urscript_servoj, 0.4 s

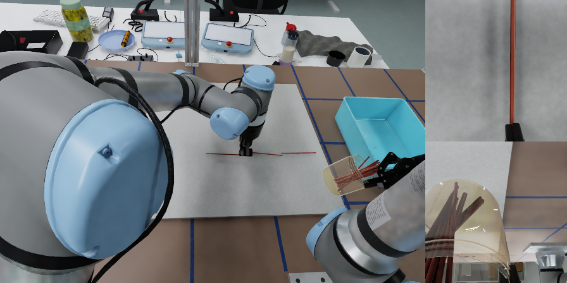R joints 25 -86 121 -66 -69 11, 291 -451 169, -1 86 -50, -100 -1 0, 4. L joints -127 -131 -82 -55 89 -125, 481 -169 38, 1 -1 -100, 100 -6 1, 2. Camera 4 2 711, 61 -9 -79, -5 -100 7
servoj([0.4344, -1.4992, 2.1105, -1.1557, -1.2001, 0.1981]) # right
rq_move(243) # right
servoj([-2.2240, -2.2809, -1.4371, -0.9623, 1.5470, -2.1754]) # left
rq_move(250) # left

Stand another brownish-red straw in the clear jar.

rq_move(255) # right
servoj([-2.3148, -2.2901, -1.3197, -0.7418, 1.3001, -2.3705]) # left
rq_move(254) # left
